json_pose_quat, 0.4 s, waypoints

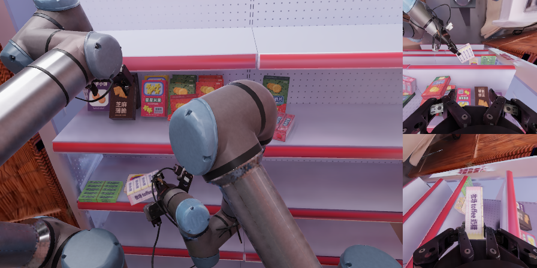R 354 237 -126, 76 51 -40, 27 31 91, 42. L 377 332 206, 48 -1 -88, 2 100 -1, 87. Camera -344 -3 540, 83 10 -54, 9 -99 -4
{"right": {"position": [0.354, 0.237, -0.126], "rotation": [0.285, 0.353, 0.757, 0.470], "gripper": 0.042}, "left": {"position": [0.377, 0.332, 0.206], "rotation": [0.246, 0.007, 0.969, -0.005], "gripper": 0.087}}

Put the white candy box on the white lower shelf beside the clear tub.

{"right": {"position": [0.538, 0.277, -0.186], "rotation": [0.356, 0.529, 0.588, 0.498], "gripper": 0.003}, "left": {"gripper": 0.088}}
